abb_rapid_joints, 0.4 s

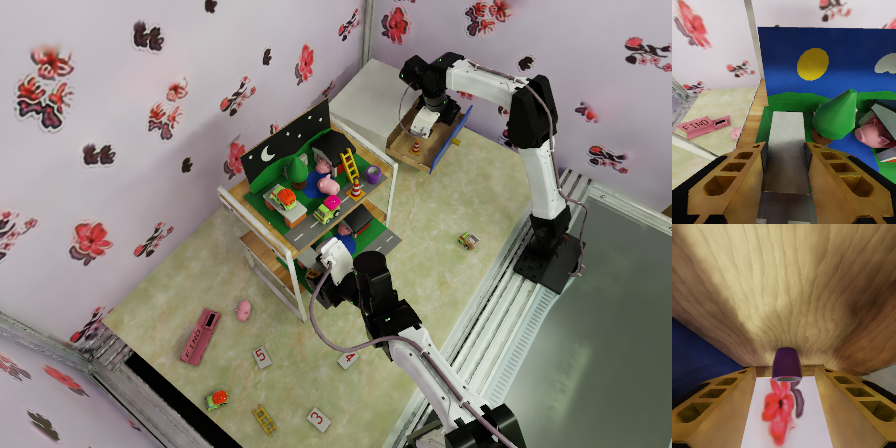R joints -11 125 111 -69 29 -103, 424 -475 115, 0 -50 -87, 100 -1 0, 57. L joints -31 75 46 3 -20 -10, 379 152 206, 90 -12 -42, -13 -99 1, 37. Camera 119 448 1024, 31 -42 -86, -81 -59 0
T_ROB_R: MoveAbsJ [-11.2,124.9,110.7,-69.0,29.4,-102.9], vmax, fine, tool0;
T_ROB_R: g_MoveTo 56.7;
T_ROB_L: MoveAbsJ [-31.0,75.3,46.3,3.3,-19.7,-9.9], vmax, fine, tool0;
T_ROB_L: g_MoveTo 37.4;

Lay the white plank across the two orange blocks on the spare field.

T_ROB_R: MoveAbsJ [-11.2,124.8,110.7,-69.1,29.4,-102.9], vmax, fine, tool0;
T_ROB_R: g_MoveTo 19.3;
T_ROB_L: MoveAbsJ [-31.0,75.5,46.4,2.9,-19.8,-9.8], vmax, fine, tool0;
T_ROB_L: g_MoveTo 58.2;
